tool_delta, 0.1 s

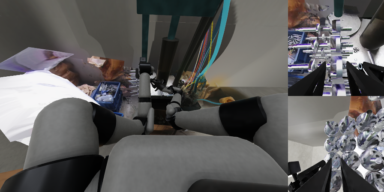R 74 411 586, -77 -17 62, -23 97 -2, 17. L -1 357 578, -1 63 78, 100 0 2, 39. Base. Camera 569, 2 72 69, 100 -3 0

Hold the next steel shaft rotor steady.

R498497503500500500496 L500500500500500500494 B500500500
